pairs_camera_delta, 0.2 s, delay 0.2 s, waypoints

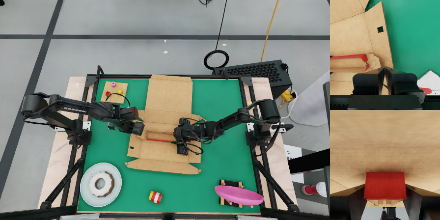R 46 150 1025, -70 22 68, -10 91 -40, 45. L -168 110 994, 31 44 85, -91 -13 40, 0. Camera 1012, -1 -40 -91

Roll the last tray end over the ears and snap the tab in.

R: position x=+0 y=+0 z=+1 rotation rx=+0.0 ry=+0.5 rz=+0.0 grip=-5 | L: position x=+6 y=+11 z=+19 rotation rx=-1.7 ry=-2.4 rz=-8.8
